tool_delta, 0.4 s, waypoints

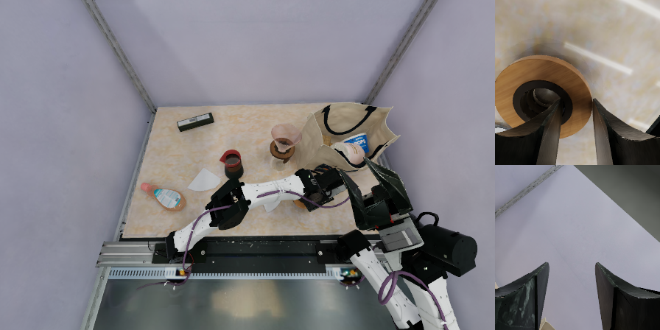R 212 393 207, -73 -53 42, 63 -76 14, 50. L 223 816 288, 38 91 16, 38 1 -93, 32. Camera 854, -3 87 50, 100 3 0

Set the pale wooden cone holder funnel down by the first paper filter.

R488490500503495506499 L497498503501499500468
